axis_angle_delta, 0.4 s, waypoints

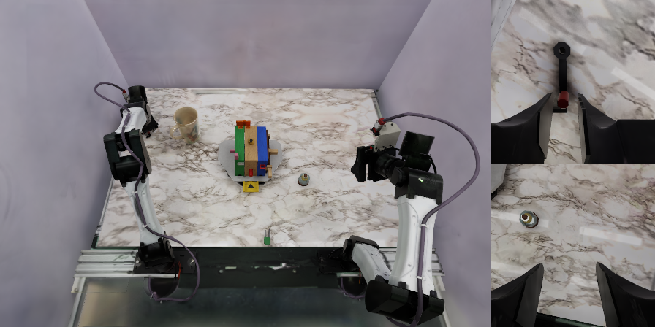R 234 -316 241, 73 17 -67, 23 -97 1, 60. L 531 449 21, 45 31 -84, 54 -84 -1, 26. Camera -162 46 951, 50 -1 -87, -1 -100 1

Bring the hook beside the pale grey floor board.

right position: -0.1 0.0 -0.1; rotation: -0.47 0.40 0.79 0.9; gripper: 6.0
left position: 0.0 -0.1 0.1; rotation: 0.04 -0.29 -0.96 0.3; gripper: 2.3
